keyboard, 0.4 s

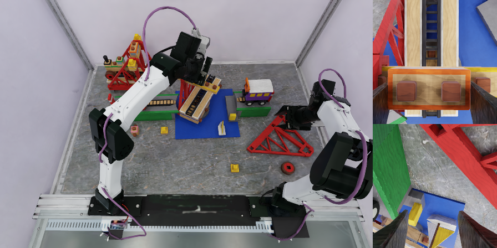R 358 741 427, -11 93 34, -4 34 -94, 43. L 19 609 557, 37 66 66, 88 -1 -48, 63. Camera 850, -3 87 49, 100 3 0

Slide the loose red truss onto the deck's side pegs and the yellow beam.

R> d28 f16 s11 k7 e15 j1 x1 L> x13
